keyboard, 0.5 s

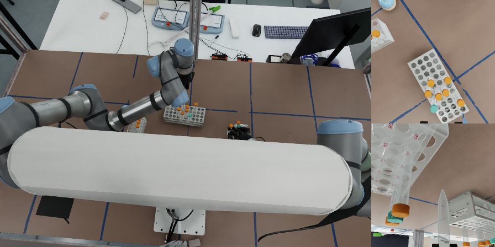R 251 1225 530, -39 55 73, -88 -1 -47, 15. L -6 1062 674, 0 100 0, 64 0 77, 36. Camera 1394, 0 91 42, 100 0 0

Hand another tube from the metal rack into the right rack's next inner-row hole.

R> d20 r5 s9 e1 x15 L> x1
